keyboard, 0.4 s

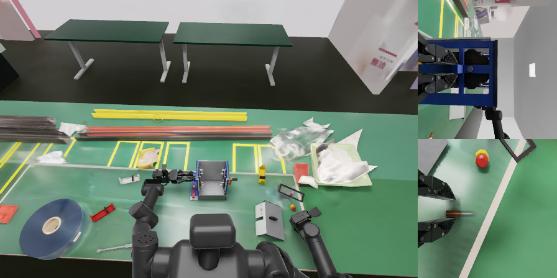R 557 1294 361, 24 96 11, 36 1 -93, 37. L -86 1132 632, 100 -5 0, 0 0 -100, 18. Camera 1324, 1 77 64, 100 -1 0

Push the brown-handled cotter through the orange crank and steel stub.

R> d2 f9 L> d1 s1 x15
